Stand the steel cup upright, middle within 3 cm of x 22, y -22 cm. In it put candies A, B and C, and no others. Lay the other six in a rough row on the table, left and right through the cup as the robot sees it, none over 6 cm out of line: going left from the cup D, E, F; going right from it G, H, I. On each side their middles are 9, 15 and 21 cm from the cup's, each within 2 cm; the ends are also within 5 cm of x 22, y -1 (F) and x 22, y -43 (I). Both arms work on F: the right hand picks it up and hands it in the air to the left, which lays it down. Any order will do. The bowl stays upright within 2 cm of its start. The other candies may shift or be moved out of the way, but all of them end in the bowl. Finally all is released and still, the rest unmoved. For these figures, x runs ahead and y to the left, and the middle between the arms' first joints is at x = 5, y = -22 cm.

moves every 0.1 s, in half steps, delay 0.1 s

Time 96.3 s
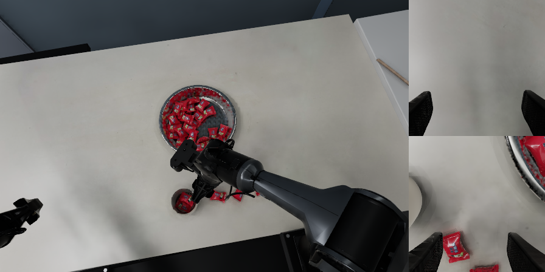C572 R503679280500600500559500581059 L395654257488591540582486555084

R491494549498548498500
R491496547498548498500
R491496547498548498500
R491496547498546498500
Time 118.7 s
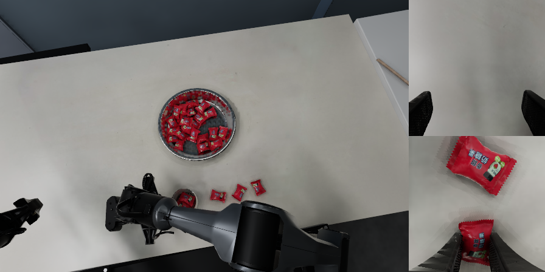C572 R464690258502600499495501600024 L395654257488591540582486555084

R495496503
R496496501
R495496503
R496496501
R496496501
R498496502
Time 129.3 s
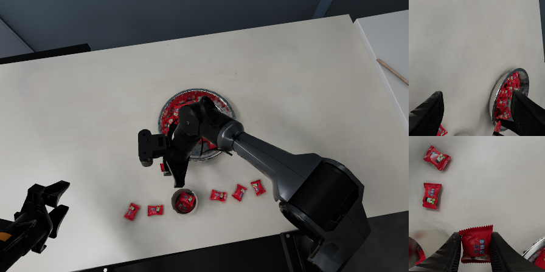C572 R472668283460587473488524596026 L422647267518572567525431568063

R433428474479528537500 L554476506512478455500
R436426481479528535500 L552474503510480455500
R438424483477530535500 L550474501509480453500
R443422490477530533500 L551474499507482452500
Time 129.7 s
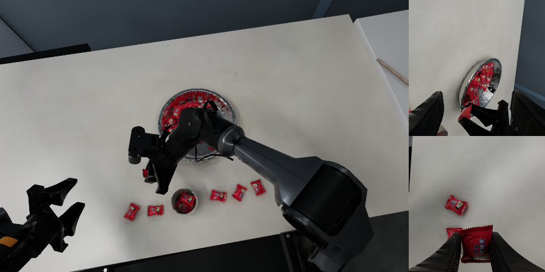C572 R462661278442575469497537593026 L430643268526563573499424566063

R447422492477530533500 L549474499505484452500
R464436499486522524500 L535480499505488466500
R469438502489520523500 L531482498504490470500
R473440502489518521500 L529484498502490472500
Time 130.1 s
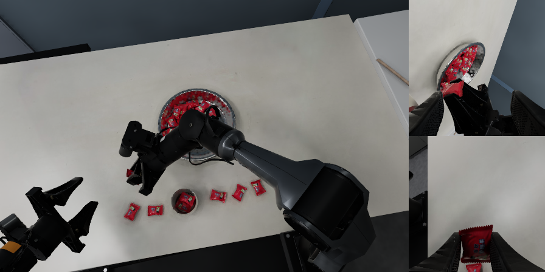C572 R454655277428563470506549587026 L437640268533555577477426563063

R473440502489520521500 L527484496502490472500
R481446503494514517500 L521488497503494478500
R485448506494512515500 L517490496503494480500
R487450506494512515500 L515490496503496482500
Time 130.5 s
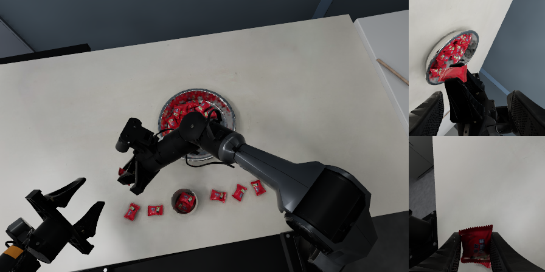C572 R451651277421555472510555583026 L440637267536550579465429561063

R487452506494512515500 L515490496501494482500
R487452504496512514500 L515490496500496484500
R489450505496512514500 L517492494500496484500
R489450505496510514500 L517492494501496482500
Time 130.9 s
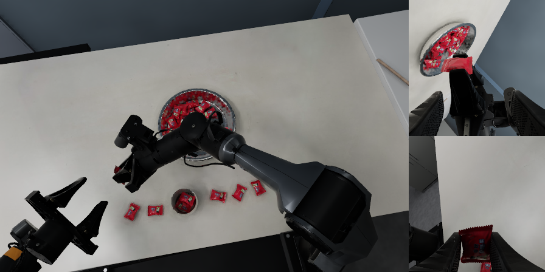C572 R449649277418550474512560579026 L442635267538547580457433560063

R491454505498508512500 L513494496502496488500
R495460503501506510500 L507496497503498492500
R498466502503504508500 L504498499
R500466502505502507500
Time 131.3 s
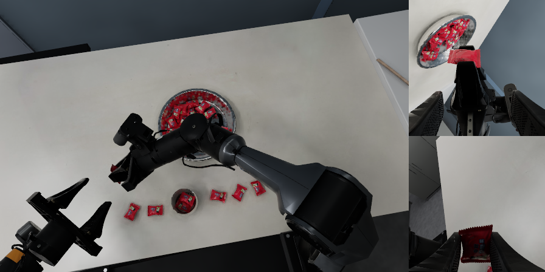C572 R447647277415547476513563576026 L444634267540545580453435560063

R500466502505500507500
R500466502505500507500
R500472502505500505500
R500480502
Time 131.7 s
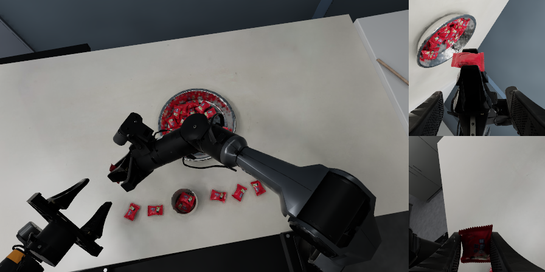C572 R447645277415546476513563577026 L444635266540544580452435560063

R500488502
R500494502
hold
hold
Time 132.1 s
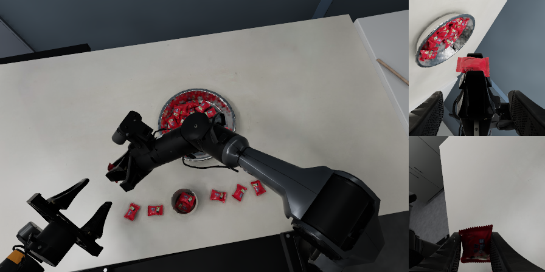C572 R447643277414545477512562577026 L444634266540544581452435559063

hold
hold
L507518521498500500494
L513532538500500500494
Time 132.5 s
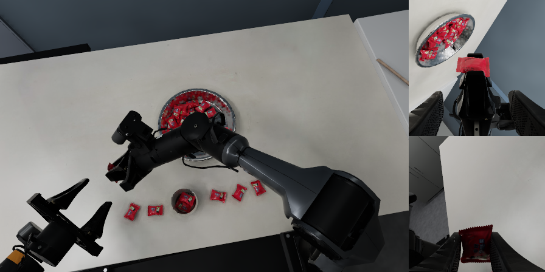C572 R447643277414545477512562577026 L444634267540543581453435559062

L514540546
L505534535
L508524531
L512520530
